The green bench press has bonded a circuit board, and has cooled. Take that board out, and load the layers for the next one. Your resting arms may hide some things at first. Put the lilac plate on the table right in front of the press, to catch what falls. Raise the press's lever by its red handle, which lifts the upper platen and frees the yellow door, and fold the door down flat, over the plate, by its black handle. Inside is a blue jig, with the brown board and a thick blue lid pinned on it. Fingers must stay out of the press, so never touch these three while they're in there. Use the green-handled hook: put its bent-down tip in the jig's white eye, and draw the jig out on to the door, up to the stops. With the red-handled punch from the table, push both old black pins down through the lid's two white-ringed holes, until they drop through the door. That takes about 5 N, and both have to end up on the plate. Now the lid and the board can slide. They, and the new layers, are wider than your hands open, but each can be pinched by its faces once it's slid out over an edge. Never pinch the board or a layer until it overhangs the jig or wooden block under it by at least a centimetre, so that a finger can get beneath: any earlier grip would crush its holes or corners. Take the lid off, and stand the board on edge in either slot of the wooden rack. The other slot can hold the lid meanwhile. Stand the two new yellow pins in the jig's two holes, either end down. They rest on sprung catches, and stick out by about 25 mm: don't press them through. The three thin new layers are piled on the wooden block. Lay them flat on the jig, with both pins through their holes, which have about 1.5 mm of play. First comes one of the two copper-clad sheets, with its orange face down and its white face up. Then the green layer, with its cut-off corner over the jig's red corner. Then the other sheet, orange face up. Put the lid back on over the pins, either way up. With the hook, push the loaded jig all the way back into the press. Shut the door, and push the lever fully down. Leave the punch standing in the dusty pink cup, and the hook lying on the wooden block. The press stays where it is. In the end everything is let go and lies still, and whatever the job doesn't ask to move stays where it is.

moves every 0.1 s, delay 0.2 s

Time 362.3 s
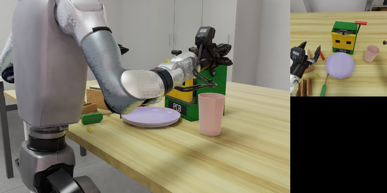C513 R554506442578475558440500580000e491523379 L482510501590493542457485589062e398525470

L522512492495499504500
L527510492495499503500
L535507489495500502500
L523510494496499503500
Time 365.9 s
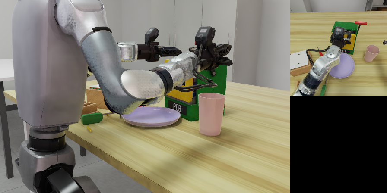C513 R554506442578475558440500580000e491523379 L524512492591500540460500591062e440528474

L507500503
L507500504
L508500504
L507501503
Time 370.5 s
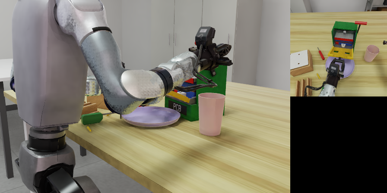C513 R554506442578475558440500580000e491523379 L497539477591503541459502591041e409533462

L494534496498500510490
L495529497498500508490
L496526497498499507490
L496521498498499507490
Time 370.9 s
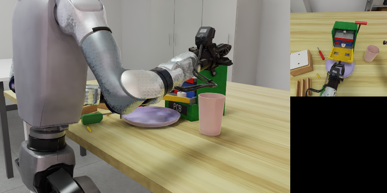C513 R554506442578475558440500580000e491523379 L496548476591510540460500592041e409533461

L496519498498499506490
L497519498498499505490
L497520498498499505490
L497517498498499505490
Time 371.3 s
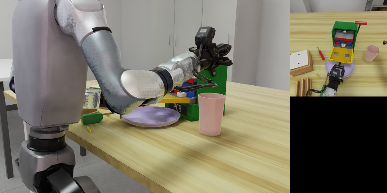C513 R554506442578475558440500580000e491523379 L496552476591513539460500592041e410534460

L497513498499499504490
L497511498499499504490
L497509498499499504490
L497508498499499504490
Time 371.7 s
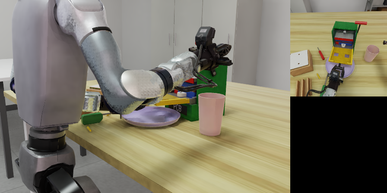C513 R554506442578475558440500580000e491523379 L496554476591514539460500592041e410534460

L497508498499499504490
L497508498499499504490
L497508498499499503490
L497508498499499503490
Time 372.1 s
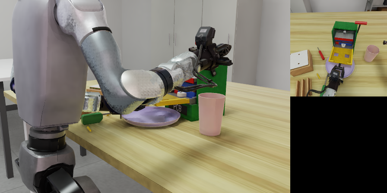C513 R554506442578475558440500580000e491523379 L496555476591515539460500592041e410534460

L497510498499499503490
L497512498499499503490
L497513498499499504490
L497514498498499504490
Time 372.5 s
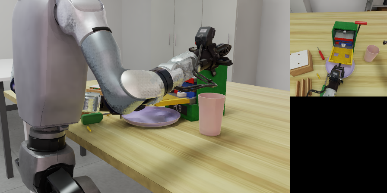C513 R554506442578475558440500580000e491523379 L496555476591514539460499592041e411534460

L497515498498499504490
L497516498498499504490
L497513498499499504490
L500500500500500500490
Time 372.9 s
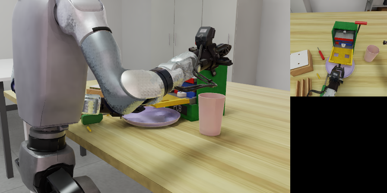C513 R554506442578475558440500580000e491523379 L496556476591514539460500592041e411534460

L500500500
L499502499
L498502499
L497502499
L496502499
L496502498
L497502498499499501521
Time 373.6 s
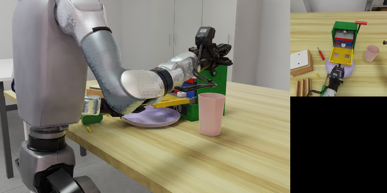C513 R554506442578475558440500580000e491523379 L496556476591513539461500592041e411534460

L497502498499499501521
L493496498500499501517
L487494498500498503500
L482478494
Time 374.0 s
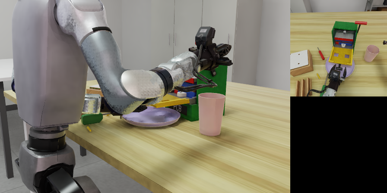C513 R554506442578475558440500580000e491523379 L496555475592512537462501593060e410534460

L478467491
L483475493
L492489496
L496502499
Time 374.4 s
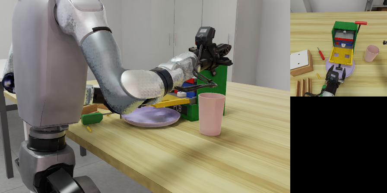C513 R554506442578475558440500580000e491523379 L491546473592512538462501593061e405532460

L495506500499498503500
L495505500499498502500
L495506500499498502500
L497505500
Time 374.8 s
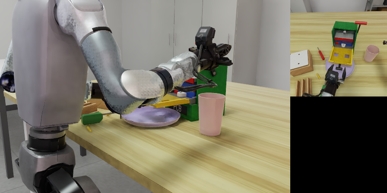C513 R554506442578475558440500580000e491523379 L490544473592512538462501593061e403531460

L498503500
L499502500
hold
hold
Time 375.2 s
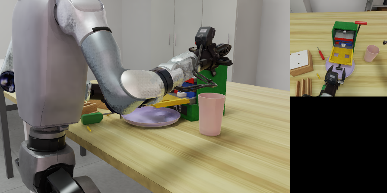C513 R554506442578475558440500580000e491523379 L490545473591513539461501592061e402531460

hold
L485502504499499502483
L471503509499499504483
L467500511498499503491
L468496512498498502500
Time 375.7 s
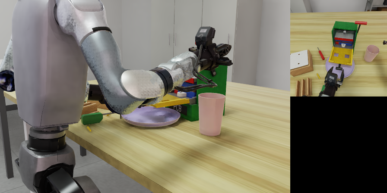C513 R554506442578475558440500580000e491523379 L486546473591516539461500592049e400530460

L466497512497498502500
L467498512498498502500
L467501506498497502500
L466504500498497503500
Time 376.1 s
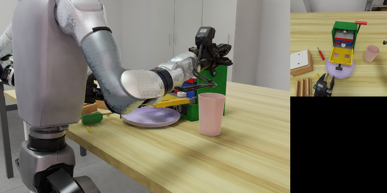C513 R554506442578475558440500580000e491523379 L473548476589523540459499591044e389522460

L468506497498497504500
L475509494499498504500
L481511491499498504500
L484513489499498504500
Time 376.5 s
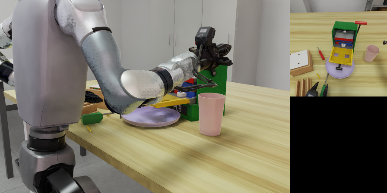C513 R554506442578475558440500580000e491523379 L461550476586529542456501590044e383514459

L486512488499499504500
L489510490499499503500
L493510494
L497510497
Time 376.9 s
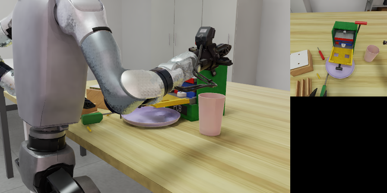C513 R554506442578475558440500580000e491523379 L456554473584533544454499589044e381512456

L499510499
L500510499
L500510499
L499510499
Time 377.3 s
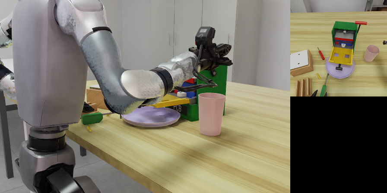C513 R554506442578475558440500580000e491523379 L455557472583533544453499588044e382514455

L498507498
L498504498
L498502498
L499502499
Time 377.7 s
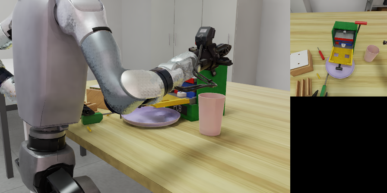C513 R554506442578475558440500580000e491523379 L456559472583533544453499588044e383515454

L499502499
L498502499
L498501499
hold
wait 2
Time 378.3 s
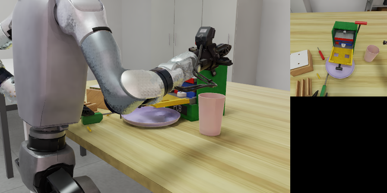C513 R554506442578475558440500580000e491523379 L455559472583534544454499589044e383515454

hold
L501505501
L503509502499499500500
L503511502
L502509501
L501508501
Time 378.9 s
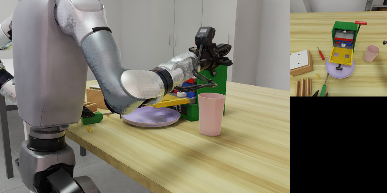C513 R554506442578475558440500580000e491523379 L456561472583534544453500588044e383516454

L502508502
L502508502
L502507502
L501505501500499501460
